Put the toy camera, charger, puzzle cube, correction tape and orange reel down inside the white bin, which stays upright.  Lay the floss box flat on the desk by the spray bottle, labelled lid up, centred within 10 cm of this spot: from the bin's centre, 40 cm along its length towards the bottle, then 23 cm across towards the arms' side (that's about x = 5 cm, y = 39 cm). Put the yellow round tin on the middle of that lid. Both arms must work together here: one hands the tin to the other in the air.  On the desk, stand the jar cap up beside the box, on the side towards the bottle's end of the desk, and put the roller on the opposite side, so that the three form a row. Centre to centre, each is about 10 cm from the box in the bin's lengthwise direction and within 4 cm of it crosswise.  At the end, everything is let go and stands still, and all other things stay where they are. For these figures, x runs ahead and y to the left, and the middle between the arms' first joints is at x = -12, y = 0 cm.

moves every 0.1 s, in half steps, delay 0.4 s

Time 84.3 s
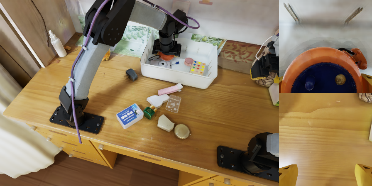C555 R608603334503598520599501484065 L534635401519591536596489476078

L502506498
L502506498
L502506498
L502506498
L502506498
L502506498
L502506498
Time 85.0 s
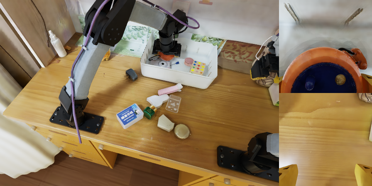C555 R608603334503598520599501484065 L534635401520591536597488477078

L500506498
L500506498
L500506498
L500506498
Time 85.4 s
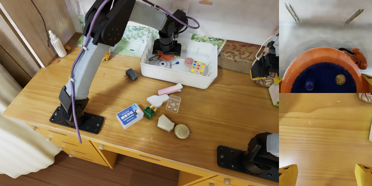C555 R608603334503598520599501484065 L534635401520591536597488478078

L500506498
L498506498498500502516
L498506498498500502516
L498506498498500502514
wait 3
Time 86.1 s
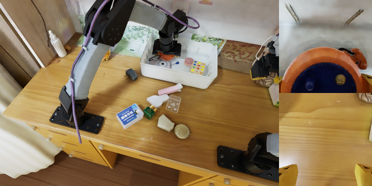C555 R608603334503598520599501484065 L535636401520591536597488478085

L496470498
L496436498
L489394491500510502500
L484354486502518502500
L462334468502528504500
L468346472506526499500
L456336465508530497500
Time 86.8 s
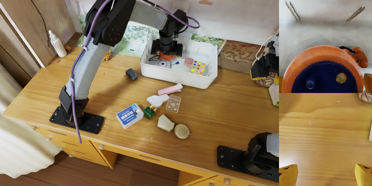C555 R608603334503598520599501484065 L534635401518592535597489478092

L445362458508532497500
L429384446504534502500
L420402437504534502500
L440426451502526502500
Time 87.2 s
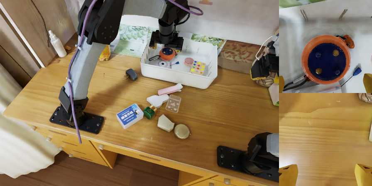C555 R608603334503598520599501484065 L531622398518593533595492470092

L442440449504526502495
L437450445504528500495
L422452435504532500500
L444442454507526495500
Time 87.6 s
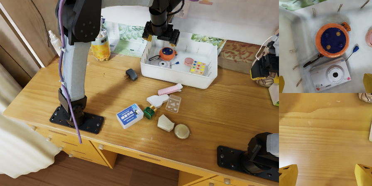C555 R608603334503598520599501484065 L522609392521592532591494459092

L449442458509526493500
L446454450509528495500
L428464436508530497500
L450458456509526495500
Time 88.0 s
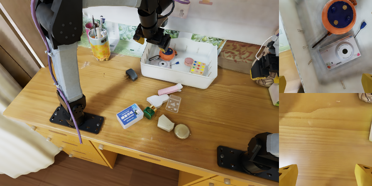C555 R608603334503598520599501484065 L513608384520594528586496450088

L453460457511526493500
L448470452509528493500
L430482438507532495500
L453472457509526493500
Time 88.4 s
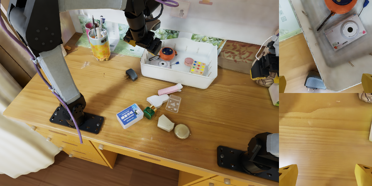C555 R608603334503598520599501484065 L503607377522594526581498441088

L465482464511524491500
L470498465507522493500
L465508464507520493500
L475498475511516491500
